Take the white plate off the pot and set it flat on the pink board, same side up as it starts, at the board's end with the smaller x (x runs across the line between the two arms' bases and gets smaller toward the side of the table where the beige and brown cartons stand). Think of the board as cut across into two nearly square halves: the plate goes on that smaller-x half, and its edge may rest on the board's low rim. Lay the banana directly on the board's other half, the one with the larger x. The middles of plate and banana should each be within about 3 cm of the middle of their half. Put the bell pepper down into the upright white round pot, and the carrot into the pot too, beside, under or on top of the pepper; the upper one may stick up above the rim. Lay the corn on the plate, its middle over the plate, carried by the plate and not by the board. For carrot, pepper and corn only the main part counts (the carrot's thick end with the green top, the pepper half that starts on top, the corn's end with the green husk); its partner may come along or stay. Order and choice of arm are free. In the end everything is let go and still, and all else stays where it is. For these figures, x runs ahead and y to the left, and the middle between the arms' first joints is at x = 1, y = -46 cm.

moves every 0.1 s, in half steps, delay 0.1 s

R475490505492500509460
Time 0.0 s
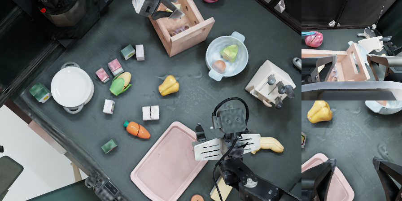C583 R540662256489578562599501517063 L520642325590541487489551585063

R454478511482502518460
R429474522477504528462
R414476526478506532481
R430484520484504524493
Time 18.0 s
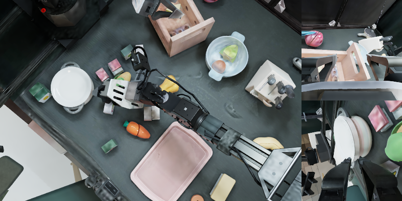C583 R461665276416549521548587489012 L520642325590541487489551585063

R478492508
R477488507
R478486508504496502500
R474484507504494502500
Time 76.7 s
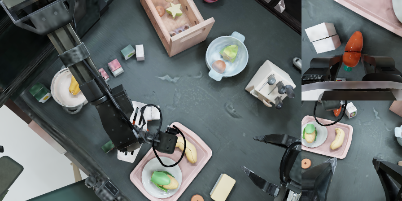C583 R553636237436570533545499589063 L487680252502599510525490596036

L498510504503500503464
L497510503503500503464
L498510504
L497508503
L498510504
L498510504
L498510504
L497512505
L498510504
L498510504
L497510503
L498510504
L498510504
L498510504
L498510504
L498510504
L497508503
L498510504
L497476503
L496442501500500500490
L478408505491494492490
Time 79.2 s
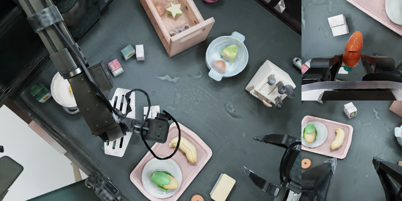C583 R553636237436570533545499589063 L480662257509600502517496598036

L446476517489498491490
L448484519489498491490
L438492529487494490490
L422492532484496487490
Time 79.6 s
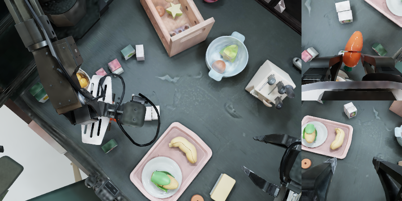C583 R553636237436570533545499589063 L470659262516599495512503599036

L444494521489500491490
L446496523489498491490
L438498529488494489490
L424496534487496488490
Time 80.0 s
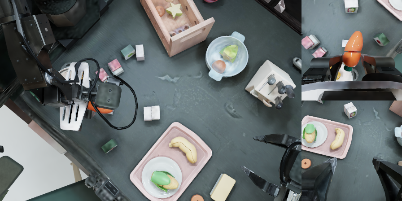C583 R553636237436570533545499589063 L461657267523597488507510599036

L443500523492502491490
L446508526492500491490
L441516532490496488490
L426518534487498488490
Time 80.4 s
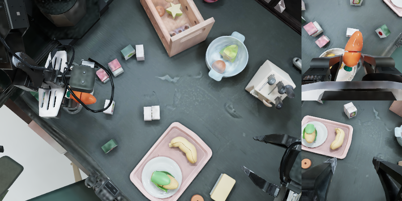C583 R553636237436570533545499589063 L451657272530594482504518598036

L451514523494502490490
L467528517498502494490
L478540514499500496490
L475546514500500494490
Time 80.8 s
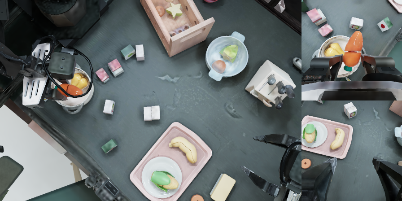C583 R553636237436570533545499589063 L444660275534591477503523597036

L476542512500502494490
L485532510503504495490
L492528507505504496490
L497528505506502498490
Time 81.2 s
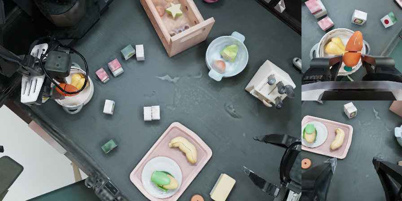C583 R553636237436570533545499589063 L441665276536590476503525597036

L497530505504502499490
L497528505
L500528506506502498490
L499530508506502498490
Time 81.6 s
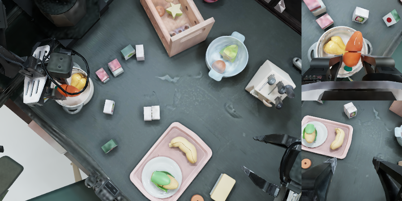C583 R553636237436570533545499589063 L441667276535590475503525597036

L500526506
L498520507
L498514507
L498512507
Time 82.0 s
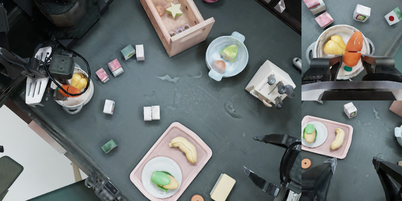C583 R553636237436570533545499589063 L441670276535590475503525597036

L498510507
L497510505
L497510505
L498512507506502498490
L500510506
L500510506
L498510507
L498510507
L498510507
L498510507
L498510507
L497510505
L498510507
L497510505
L497510505504502499514
L498510507504502499511
L497510505504502499509
L498510507
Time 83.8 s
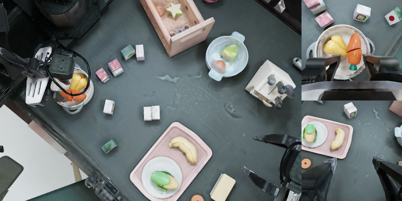C583 R553636237436570533545499589063 L441670276535590475503525597046

L498510507
L498510507
L486478515
L473446523
L457410529503502497516
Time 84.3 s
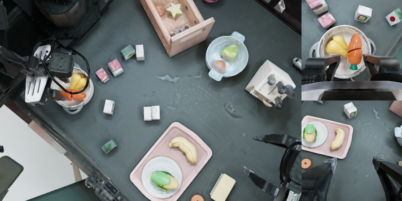C583 R553636237436570533545499589063 L440666279536590477503524597046

L447390530502502499516
L462424520503504500509
L480466507
L490492498
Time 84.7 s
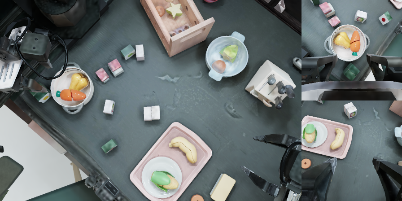C583 R553636237436570533545499589063 L434652283535590476504524597062

L495498497
L495500497
L496500495
L496500495
L496500495
L495500497
L496500495
L496500495
L496500495
L493500495
L493500495
L496502498
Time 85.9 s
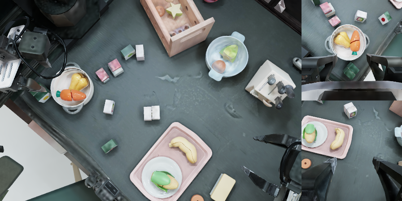C583 R553636237436570533545499589063 L434652282535591476504524597062

L496502498
L496502498
L496502498
L495502497
L495502497
L495502497
L495502497
L495502497
L495502497
L495502497
L495502497
L496502498
